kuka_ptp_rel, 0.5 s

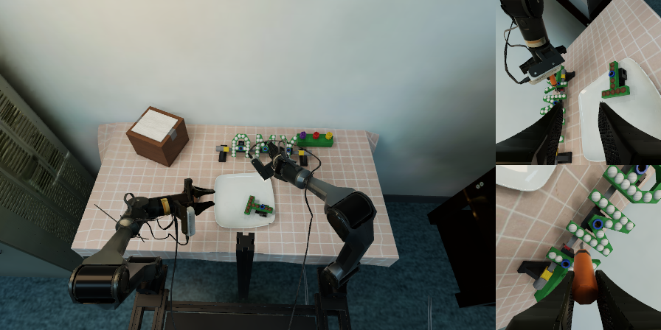R joints 34 100 -64 -57 31 -49, 416 -126 151, 72 -2 -69, 56 60 57, 20. L joints 3 63 -22 92 -64 -4, 205 109 208, 38 -87 -32, -64 0 -77, 34. Camera -190 -1 1019, 54 -1 -84, 1 -100 2

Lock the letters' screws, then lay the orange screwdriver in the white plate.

R: PTP_REL {A1 -1.38, A2 3.04, A3 -1.24, A4 -2.31, A5 -1.94, A6 0.21}
R: GRIP(0.0)
L: GRIP(34.6)
